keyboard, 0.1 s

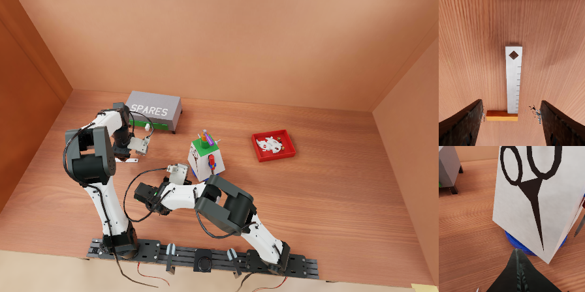R -108 833 416, 30 44 84, 94 0 -33, 0. L -376 863 528, -19 98 1, -3 0 -100, 56. Camera 920, 2 83 55, 100 -2 0

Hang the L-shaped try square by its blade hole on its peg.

L> d1 x1
